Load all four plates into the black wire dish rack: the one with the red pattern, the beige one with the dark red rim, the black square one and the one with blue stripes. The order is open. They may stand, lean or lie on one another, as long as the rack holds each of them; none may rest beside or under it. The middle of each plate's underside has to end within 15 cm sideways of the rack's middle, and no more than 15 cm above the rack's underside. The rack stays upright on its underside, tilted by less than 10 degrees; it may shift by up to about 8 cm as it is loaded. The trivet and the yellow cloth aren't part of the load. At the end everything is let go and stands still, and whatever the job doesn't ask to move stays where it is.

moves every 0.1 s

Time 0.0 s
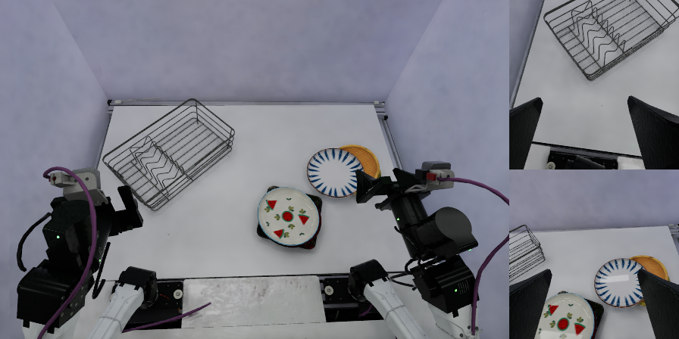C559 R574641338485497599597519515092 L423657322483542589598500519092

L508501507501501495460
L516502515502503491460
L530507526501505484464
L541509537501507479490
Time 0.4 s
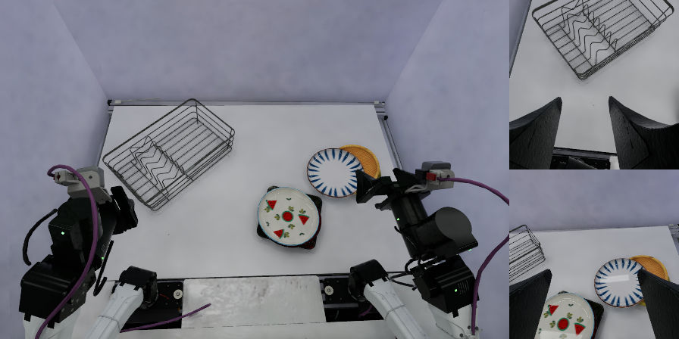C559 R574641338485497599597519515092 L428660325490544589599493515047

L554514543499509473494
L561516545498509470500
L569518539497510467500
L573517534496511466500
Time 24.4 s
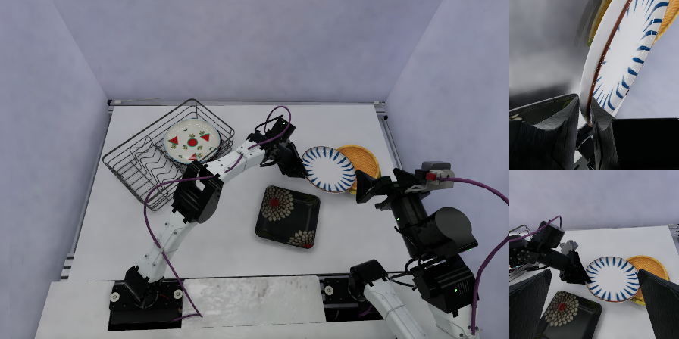C559 R574641338485497599597519515092 L550719379567573511571432520012

L501446507508502491490
L503445508509502490490
L504444508509502490490
L504446508509502490490
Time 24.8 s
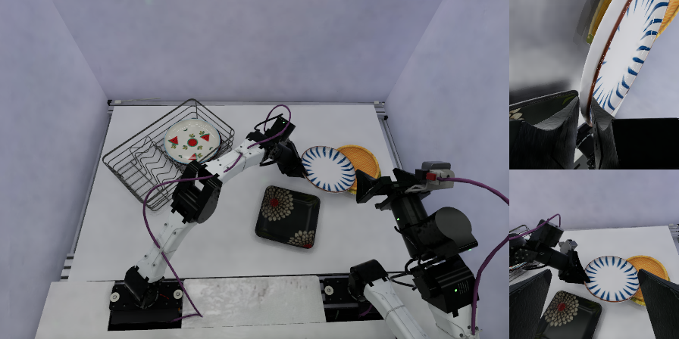C559 R574641338485497599597519515092 L549716379568573511570432519012

L504452508508501490490
L503466505505501492490
L504484502502502495490
L504502499
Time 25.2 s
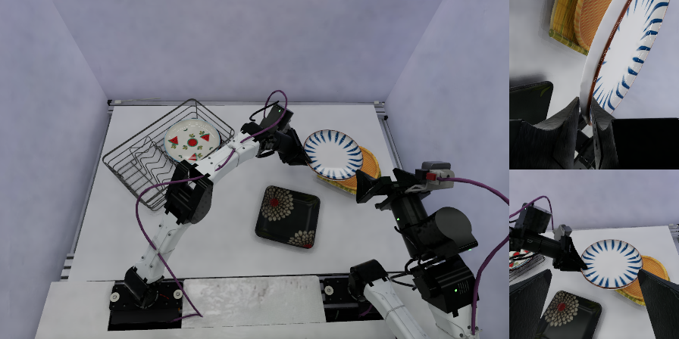C559 R574641338485497599597519515092 L550702381574565517564424513012

L503514498
L502519497497501502490
L501519498498500502490
L501519499498500502490
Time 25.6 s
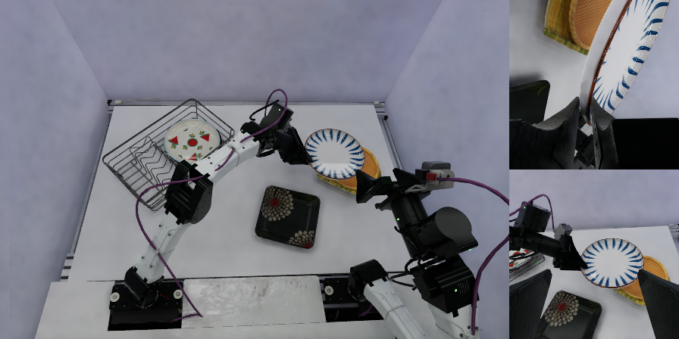C559 R574641338485497599597519515092 L550701381575564516563423512012

L501519499498500503490
L500519498497500503490
L500517498497500503490
L499510498
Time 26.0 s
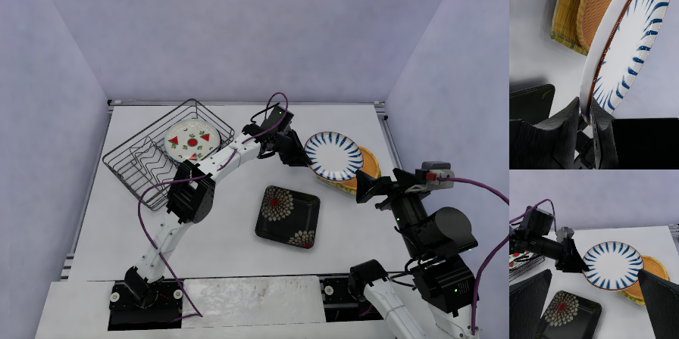C559 R574641338485497599597519515092 L551705381574566515565425513012

L498503499
L498498499
L498498499
L499497499
L499497499
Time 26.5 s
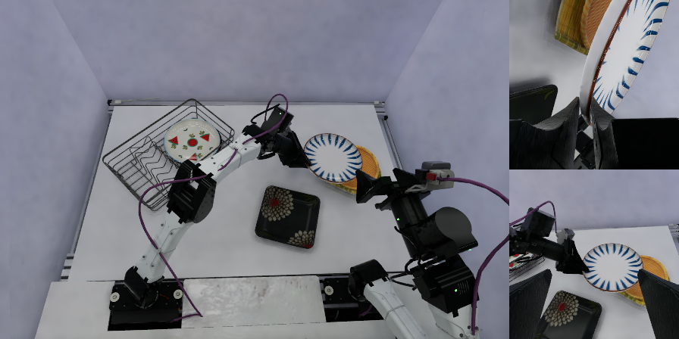C559 R574641338485497599597519515092 L550706381573566514565425514012

L499496500
L499496500
L499496500
L500496500
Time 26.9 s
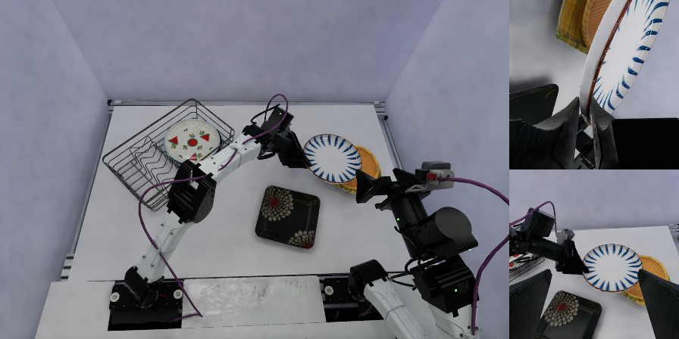C559 R574641338485497599597519515092 L550707381573567514565426514012

L500496500
L500496501
L493489504503497497490
L486482508504494495490
L469475508505490494490
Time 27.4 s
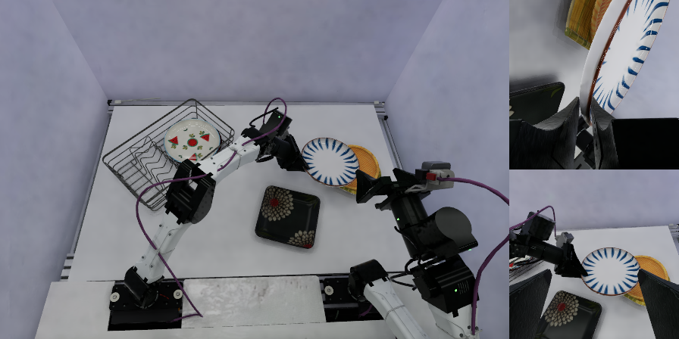C559 R574641338485497599597519515092 L549709379572568513566427515012

L456460514507486492490
L440453520509482491490
L431451525510479491490
L426461523509478493490
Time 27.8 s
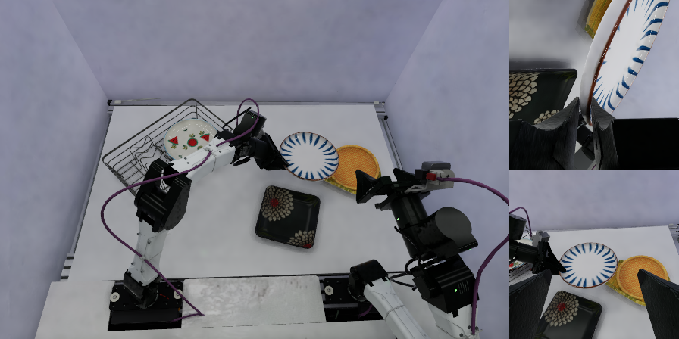C559 R574641338485497599597519515092 L528703379571566525562425525012

L425475519506479496490
L426487515504480498490
L426494512502480499490
L425496511502480500490
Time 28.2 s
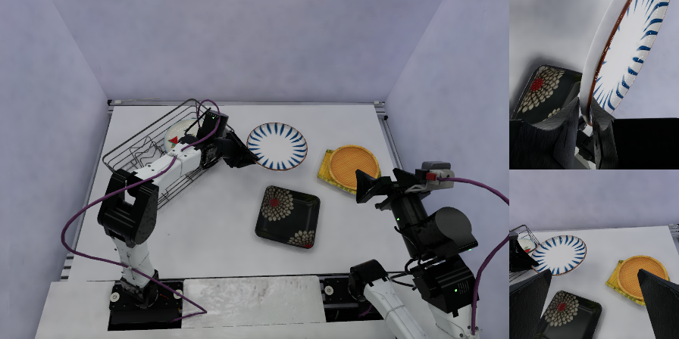C559 R574641338485497599597519515092 L504700381564566538556425536012

L425495511502480500490
L425492512503480500490
L425492511503480500490
L424495510503481500490
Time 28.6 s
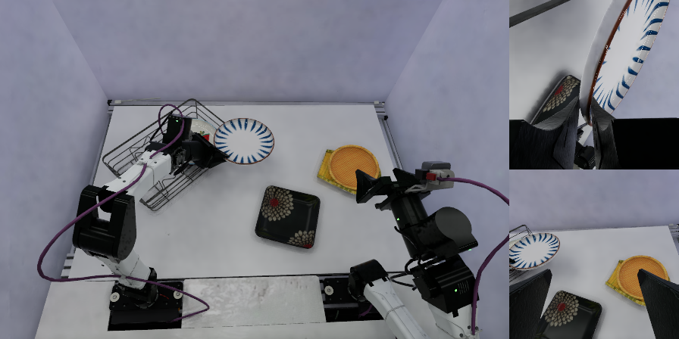C559 R574641338485497599597519515092 L480699383555567550547426547012

L424497508502481501490
L423500507502482501490
L424501506501483501490
L425507508499483502490
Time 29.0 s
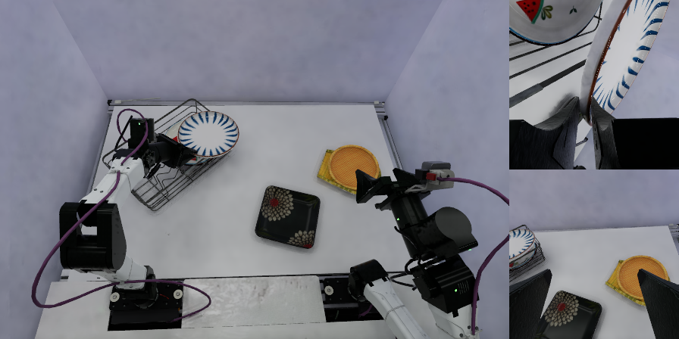C559 R574641338485497599597519515092 L454698386541566563537425555012

L427511510498482503490
L454524516496488503490
L479537521493493504490
L499542523493498503490
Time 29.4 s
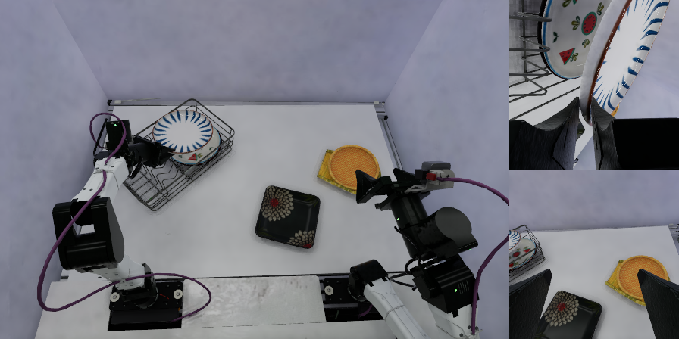C559 R574641338485497599597519515092 L439703389530570565530429563012

L508539524495500502490
L508523522
L505510523504500501490
L502506521505499501490
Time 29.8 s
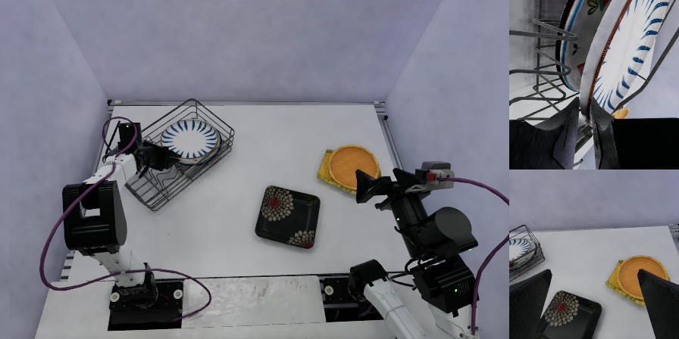C559 R574641338485497599597519515092 L441712391531574560532433567012

L501507517503499501490
L501507514
L502505512
L502503512
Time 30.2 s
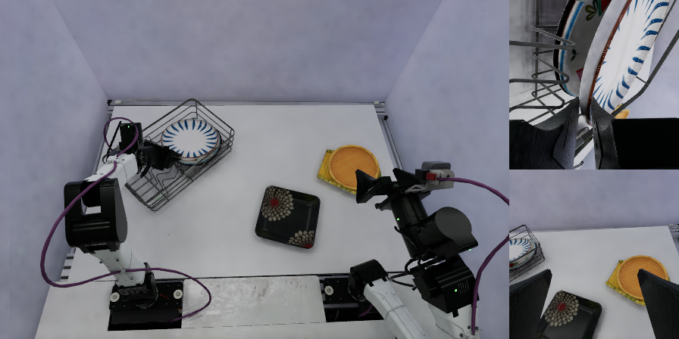C559 R574641338485497599597519515092 L441713392531574560532432566012

L501503512
L501503511
L500503511
L500502510
L500499508
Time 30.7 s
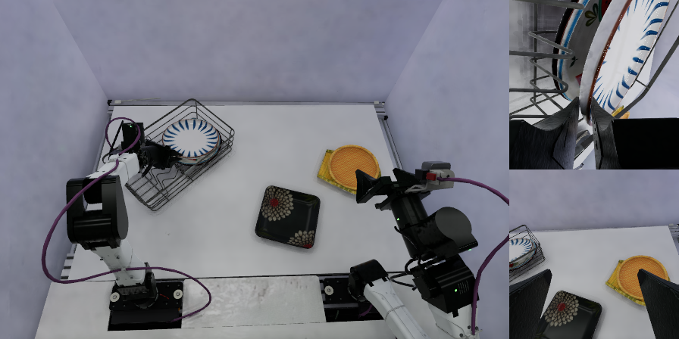C559 R574641338485497599597519515092 L442715394530574560532432566012

L500497505
L500497503
hold
hold
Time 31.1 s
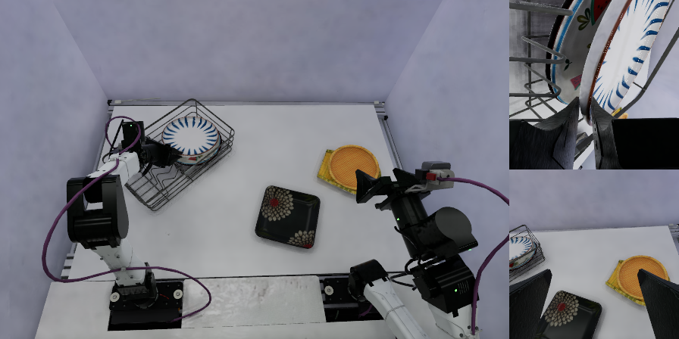C559 R574641338485497599597519515092 L442714396530573562532431565012

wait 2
L501498500499500500522
L501495501499500500522
L501495501499500500520
L501501496
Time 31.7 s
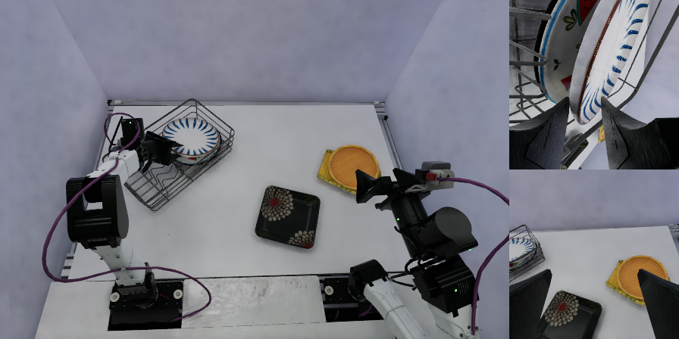C559 R574641338485497599597519515092 L441711398529571564532429563033

L499502484492501501500
L496499473488501502500
L496488465486502502500
L495478459486503503500
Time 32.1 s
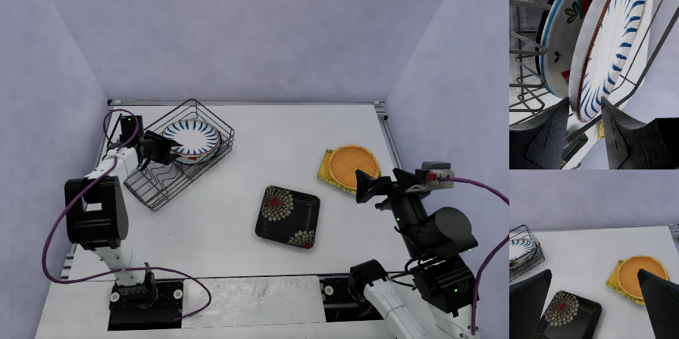C559 R574641338485497599597519515092 L442708396530574561533432566033

L501464457489507502500
L509457457491510501500
L519454454493516500500
L527458449491520499500
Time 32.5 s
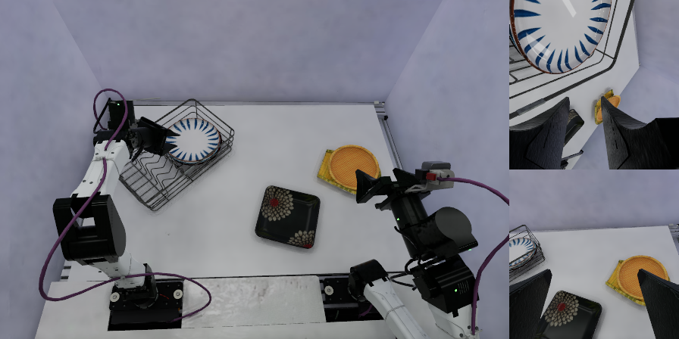C559 R574641338485497599597519515092 L444688392534570563539429559033

L536475445491527497500
L544488443493534496500
L546512442493537495508
L545526445493538495508
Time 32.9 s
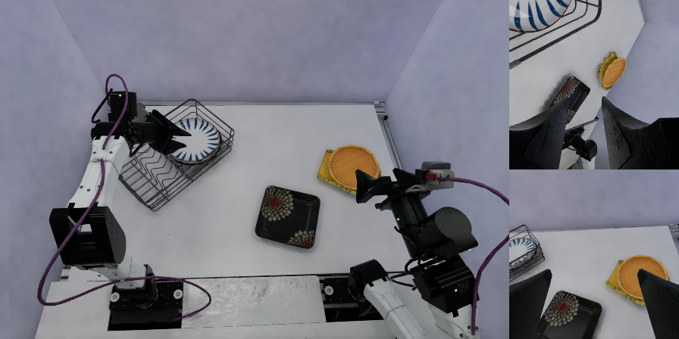C559 R574641338485497599597519515092 L456678383552566554552425542038

L544534447494539494506
L543542447493539494500
L541549448491539494500
L540551449491539495500
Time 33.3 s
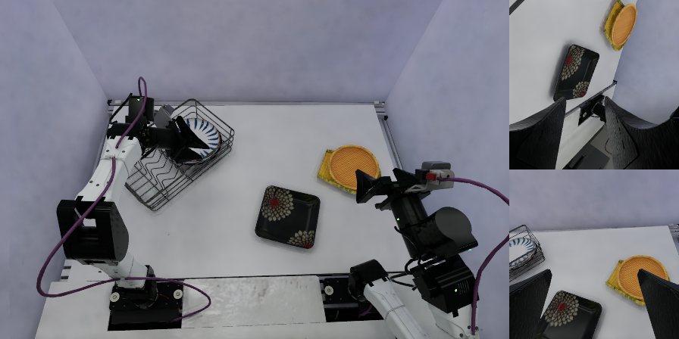C559 R574641338485497599597519515092 L469682375571561535559421516041

L541553450492538495500
L542553449492537494500
L543560450492533495500
L543565454492529495500
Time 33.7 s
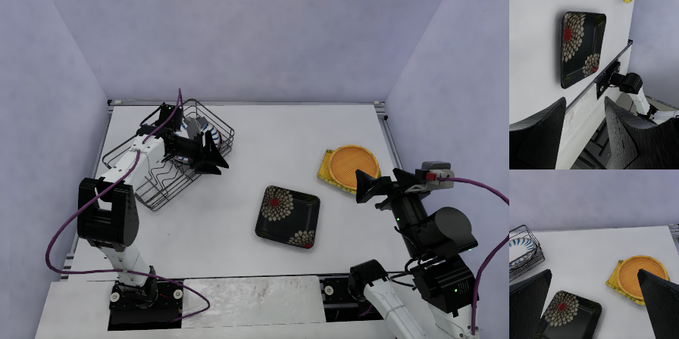C559 R574641338485497599597519515092 L484694366581557509558419494041

L540571458492523496500
L537573462491517497500
L529569466491512498500
L524563468491509499500
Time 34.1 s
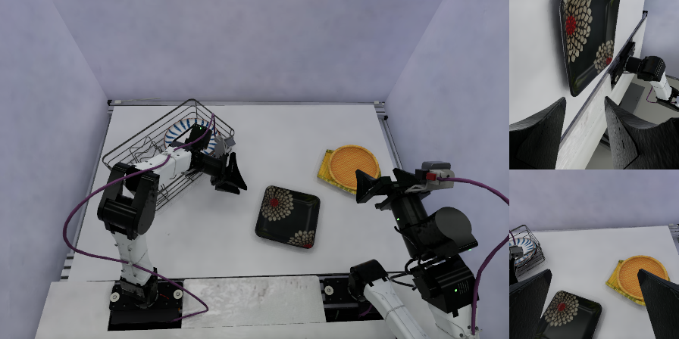C559 R574641338485497599597519515092 L497713359583555494553417484041

L515550471490506500500
L508541472488505501500
L500530474488503502500
L495523476487502503500
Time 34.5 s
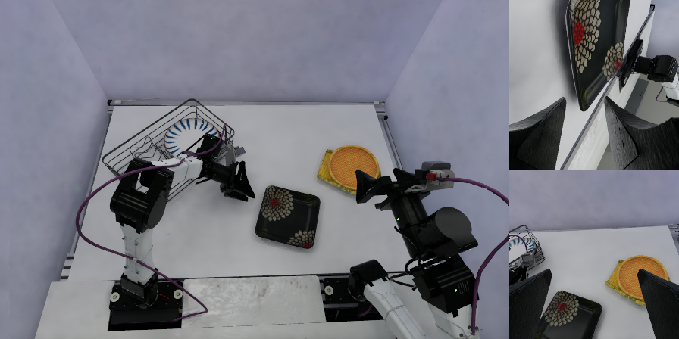C559 R574641338485497599597519515092 L503721358584553491551416480041

L491518475487501503500
L490517475486501504500
L490518474486501504500
L490518473486501504500
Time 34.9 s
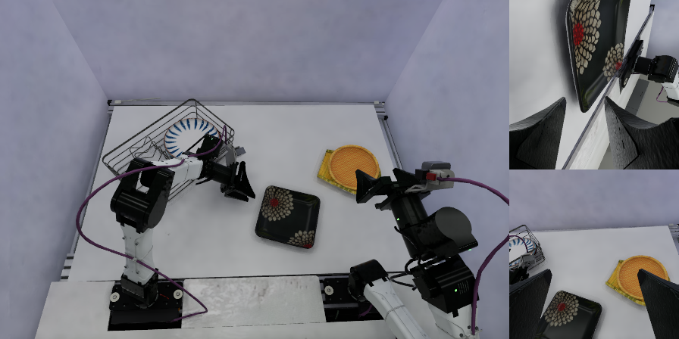C559 R574641338485497599597519515092 L503722357584553491551416481041

L490517475486501504500
L492512481489501503500
L495505488492501502500
L497501493496500501500
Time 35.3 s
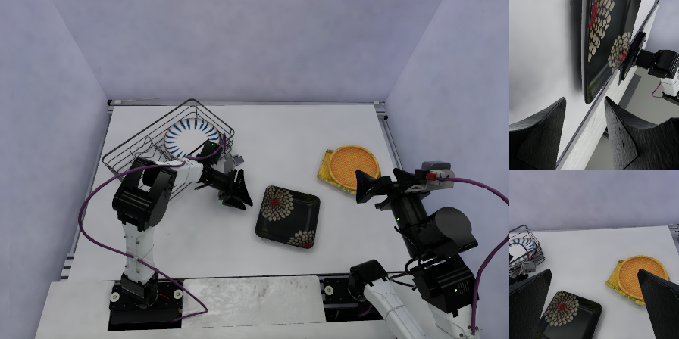C559 R574641338485497599597519515092 L501725352583554484553416489041

L498499497
hold
L500498501
L500498502
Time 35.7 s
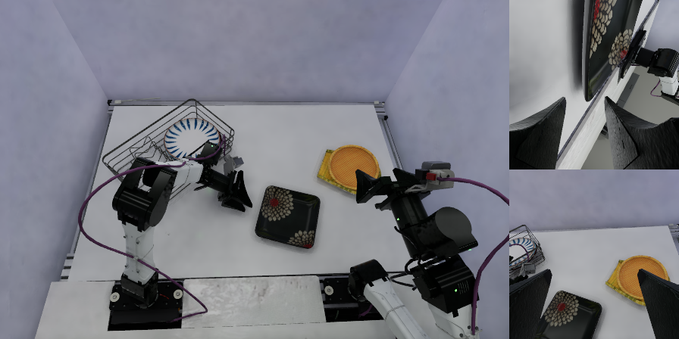C559 R574641338485497599597519515092 L501725351582554483553416491041

L500498502
L500498502
L500498502
L500498502
L500498502
L500498502
L507500504502499499500
L513501506503498499500
L519505503503498499500
L523509497
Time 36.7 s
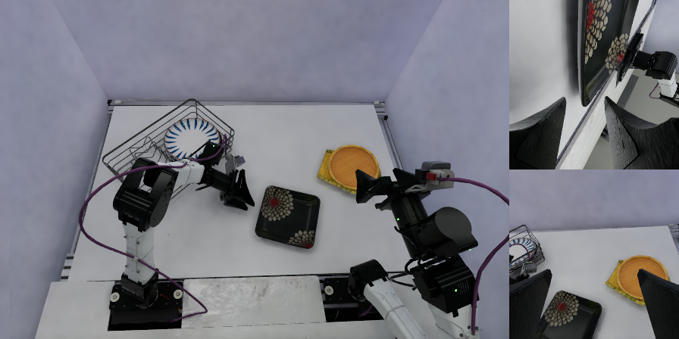C559 R574641338485497599597519515092 L503725352584553485552415490041

L522511491500500501500
L519511489499501503500
L512510495500500503500
L506511499500499503500
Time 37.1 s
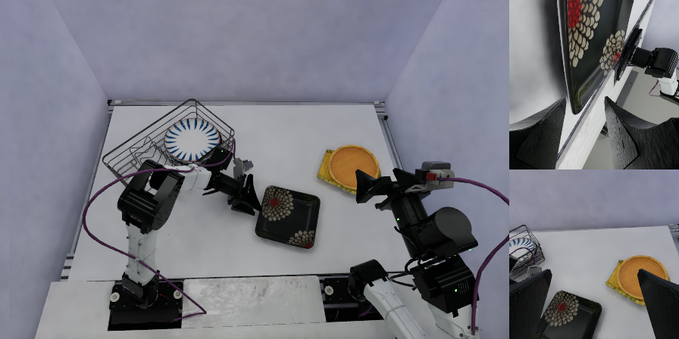C559 R574641338485497599597519515092 L509725347584552482550414489041

L502511503501498503500
L501511503501498503500
L500511503500498504500
L500511503500498504500
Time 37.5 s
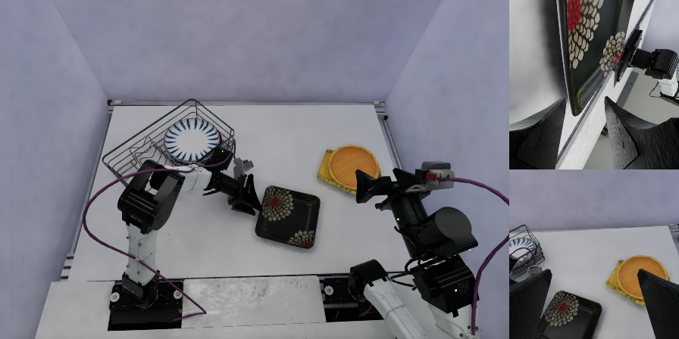C559 R574641338485497599597519515092 L509726348584552483551415489041

L506514505501497503500
L513515506502497501500
L518515504502498500500
L520513501
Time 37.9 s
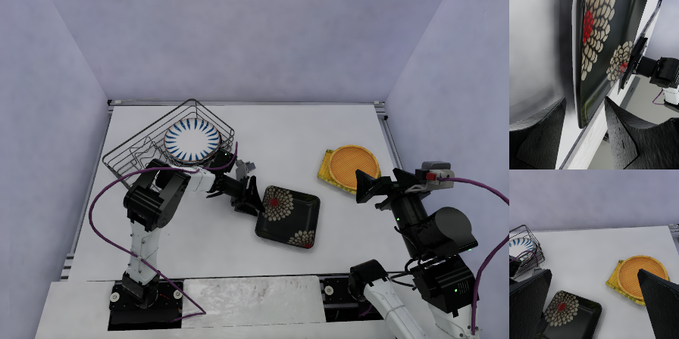C559 R574641338485497599597519515092 L512730348583554485553416490041

L515514497501500500500
L510516495500501500500
L505512497500500500475
L502510498500500501475
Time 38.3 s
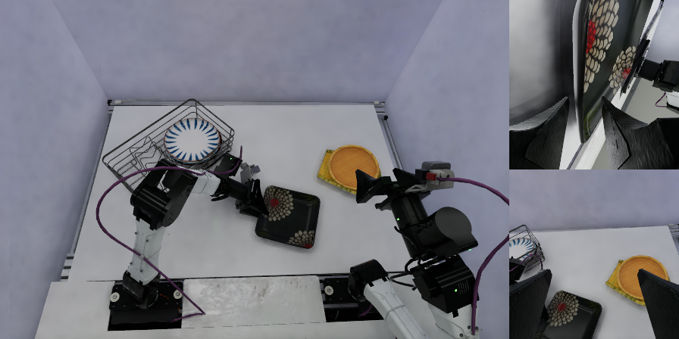C559 R574641338485497599597519515092 L515734347583554484553416489026

L501508498499500501482
L501502499
hold
hold
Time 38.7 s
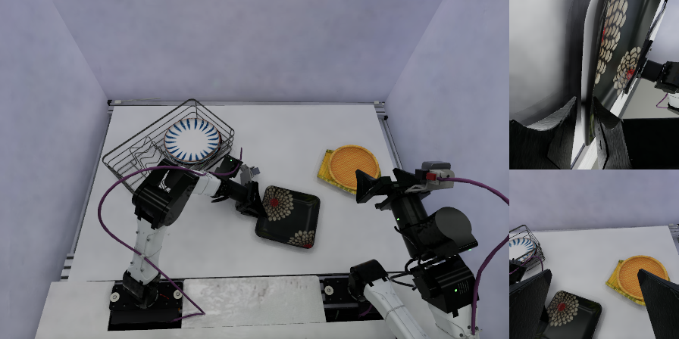C559 R574641338485497599597519515092 L515735347583554484553416490016

hold
hold
hold
L500500500500500500483
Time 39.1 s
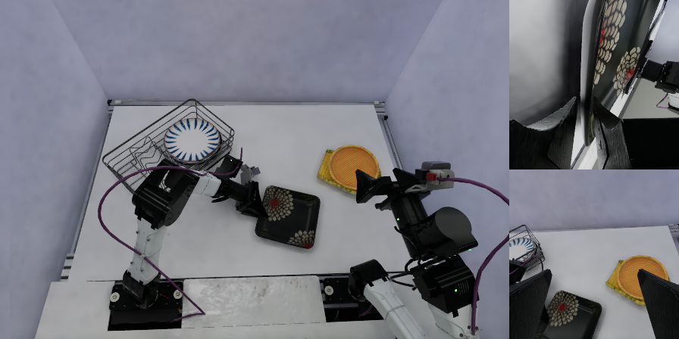C559 R574641338485497599597519515092 L515735347583554484553416489013

L500500500500500500483
L499500500500500501491
L499497499499501500494
L499497499499501499494
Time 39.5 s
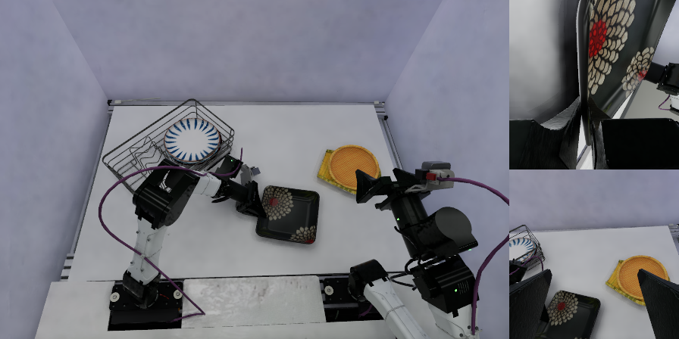C559 R574641338485497599597519515092 L515736347582555485554416489007

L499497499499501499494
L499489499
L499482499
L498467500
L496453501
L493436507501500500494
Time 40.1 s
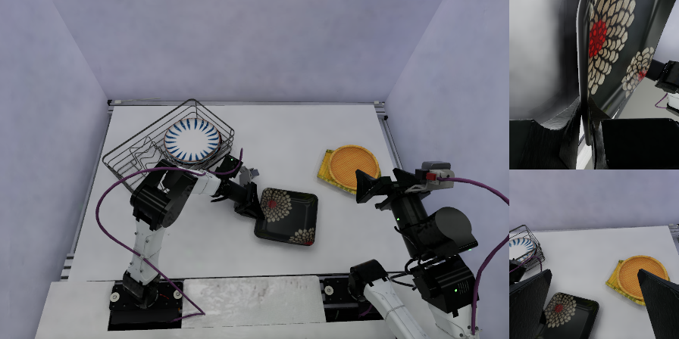C559 R574641338485497599597519515092 L513734345579558481558419494007

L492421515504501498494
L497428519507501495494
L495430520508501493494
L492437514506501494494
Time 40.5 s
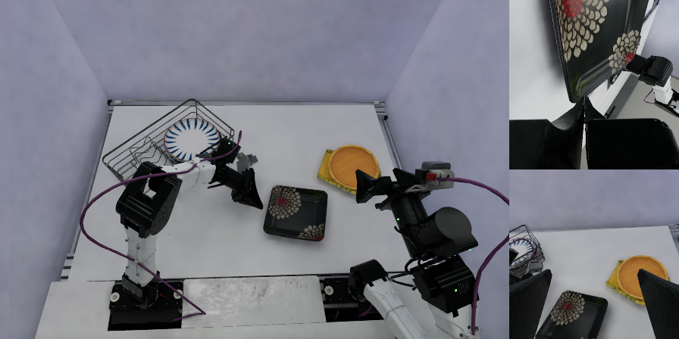C559 R574641338485497599597519515092 L512717349580558483558419492000

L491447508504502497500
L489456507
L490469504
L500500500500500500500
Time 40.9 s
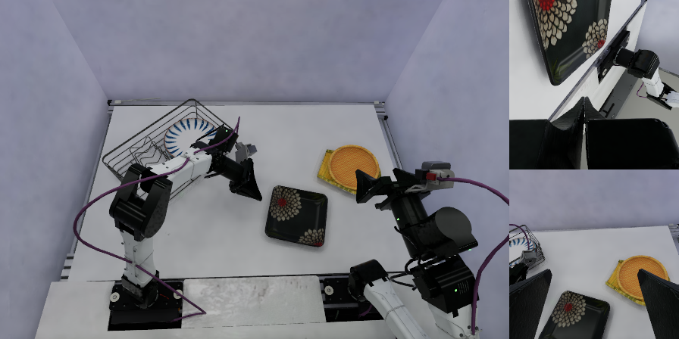C559 R574641338485497599597519515092 L510708351580558483557418491000

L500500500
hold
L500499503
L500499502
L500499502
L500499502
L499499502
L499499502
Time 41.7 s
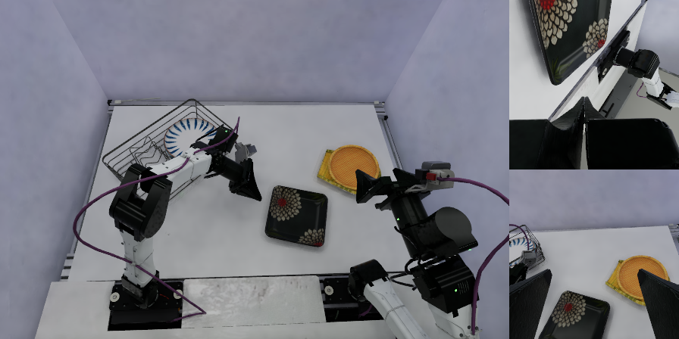C559 R574641338485497599597519515092 L510708351580558483557418491000

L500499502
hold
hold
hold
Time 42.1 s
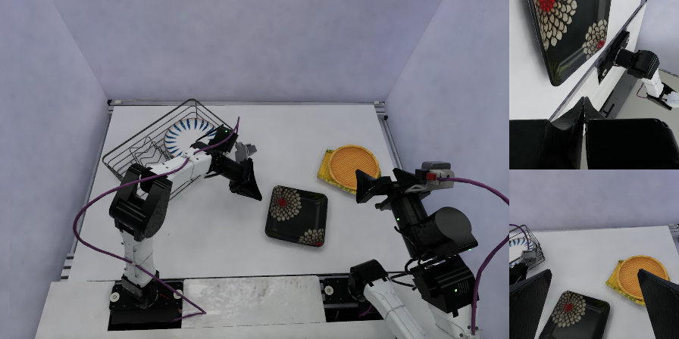C559 R574641338485497599597519515092 L510708351580558483557418491000

hold
L500505501501501499540
L500511503502502497540
L499522504502503495534
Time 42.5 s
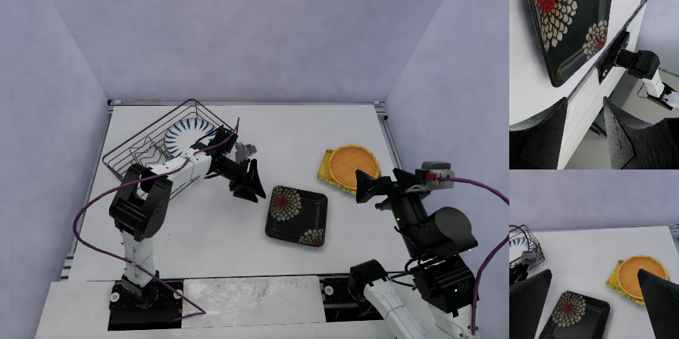C559 R574641338485497599597519515092 L511709351581557483556418490039

L498533505502504494500
L496541506501504495500
L494543507500504495500
L495534506501503496500
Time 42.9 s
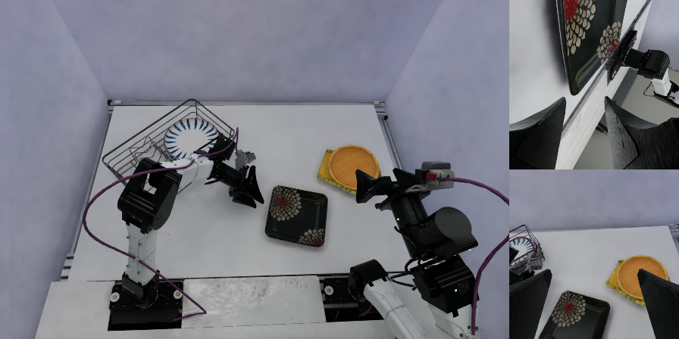C559 R574641338485497599597519515092 L509720351582554480553416490041

L496526505501503496500
L497515503502502497500
L498508503502502497500
L498505502
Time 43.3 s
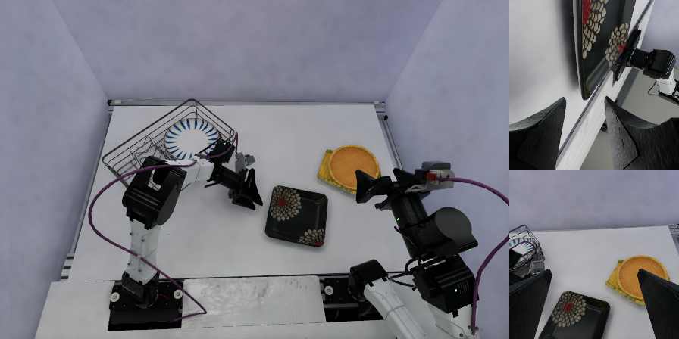C559 R574641338485497599597519515092 L509724352583552480551415488041

L498504502
L498505502
L497505502
L497505501
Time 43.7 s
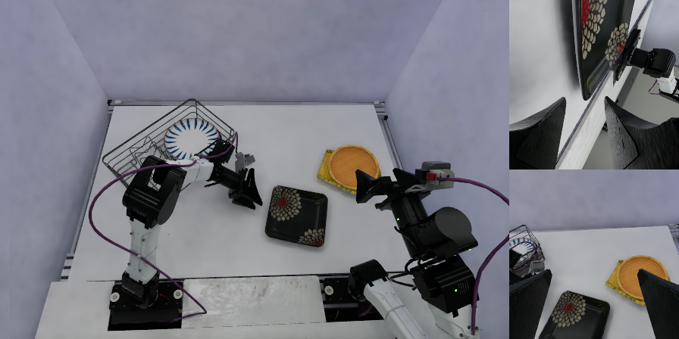C559 R574641338485497599597519515092 L509724352583551480550414487041

L498504501
hold
hold
hold
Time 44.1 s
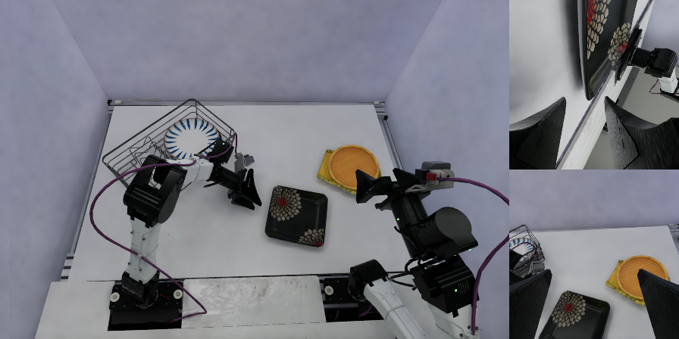C559 R574641338485497599597519515092 L508725352583551479550414487041

hold
L507501502500499500500
L513502504501497500500
L519506501
L523508498
L523510489500500501500
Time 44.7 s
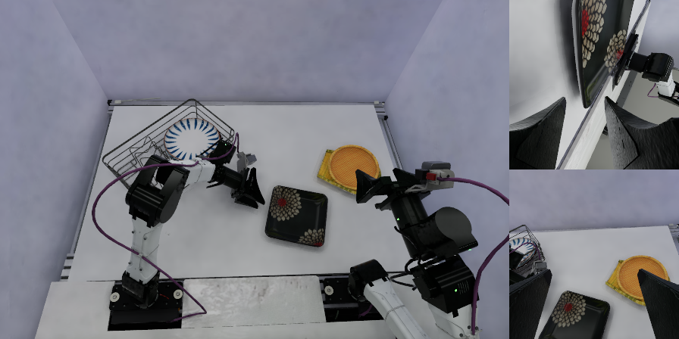C559 R574641338485497599597519515092 L512726353585549481548413487041

L521511484498501503500
L513508489499500504500
L508506495499499504500
L504505499500498503500
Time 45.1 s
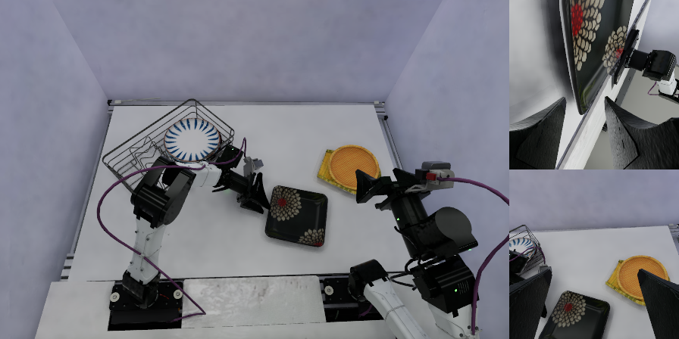C559 R574641338485497599597519515092 L516727350584549478547413488041

L503505500501498503500
L502505500501498503500
L502506500501498503500
L508509501501497502500
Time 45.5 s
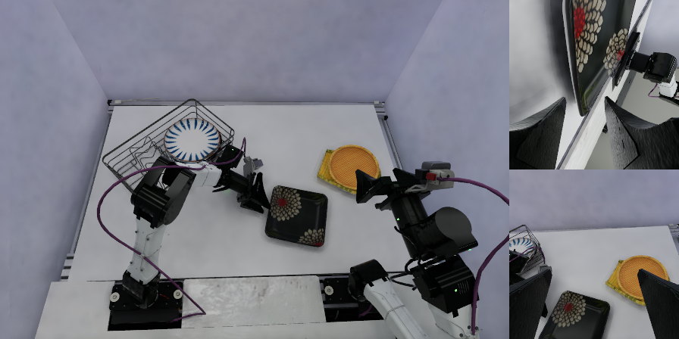C559 R574641338485497599597519515092 L516727350584550479549413488041

L514511502502497501500
L519513501
L520513499
L516514497500500501500
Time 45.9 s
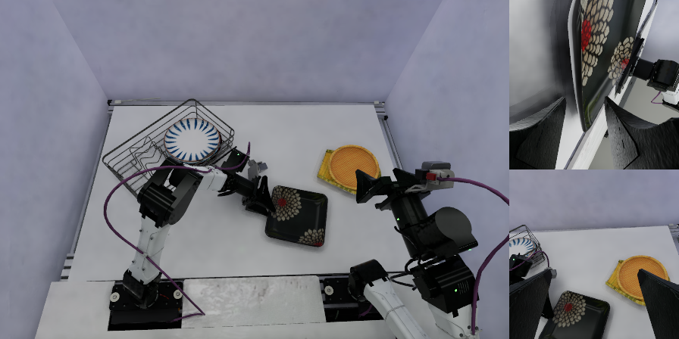C559 R574641338485497599597519515092 L521732349584551480550414488041

L511515496
L506511498500500501476
L503510499500500501476
L502508499500500502482
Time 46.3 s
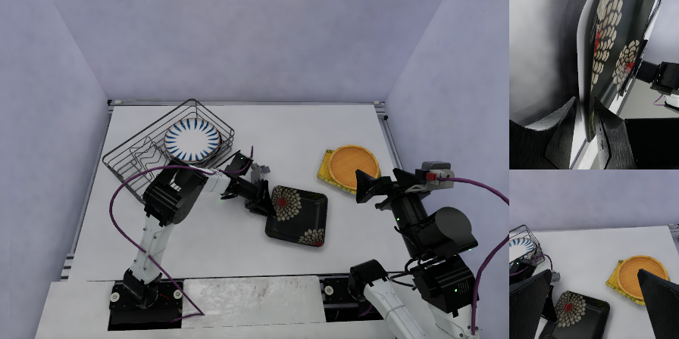C559 R574641338485497599597519515092 L522735348583551479550414489018

L501502501
L501500502501500500483
L501500502501500500483
L500500501501500500490
